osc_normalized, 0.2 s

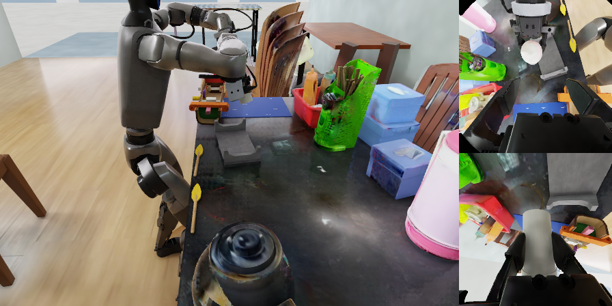R 279 -58 173, 51 28 -82, -81 47 -35, 33. L 276 35 240, -7 -66 -75, -82 46 -32, 74. Camera -124 -886 519, 33 78 -54, 92 -39 0

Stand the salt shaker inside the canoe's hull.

[-0.002, 0.003, -0.001, 0.009, 0.000, 0.008, 1.00, 0.004, -0.049, 0.020, -0.034, 0.002, -0.010, -0.81]
